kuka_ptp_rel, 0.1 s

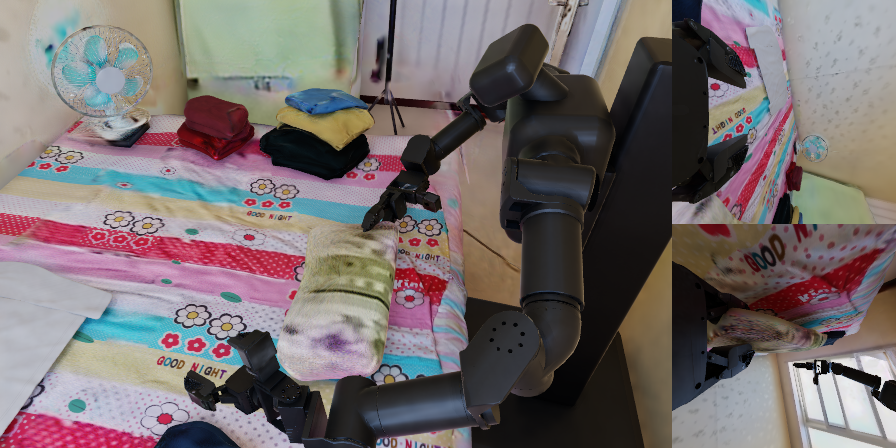R joints -21 -58 60 -95 46 -30 -20, 354 -65 74, 35 92 -19, 25 11 96, 29. L joints -3 74 -22 -76 71 -15 -31, 547 492 196, 88 -40 -24, -41 -91 0, 82. Camera 174 968 969, 20 -75 -63, -97 -26 1

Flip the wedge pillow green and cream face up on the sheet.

R: PTP_REL {A1 0.13, A2 -0.06, A3 -0.03, A4 -0.13, A5 -0.12, A6 0.20, A7 0.02}
R: GRIP(0.0)
